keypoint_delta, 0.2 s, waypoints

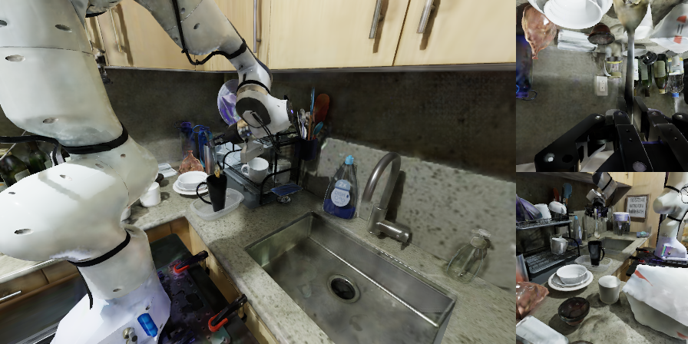R -175 233 772, -80 42 43, -47 -1 -88, 10. Camera 702, 1 41 91, 100 -2 0

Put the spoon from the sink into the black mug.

R499504514490484494500484512
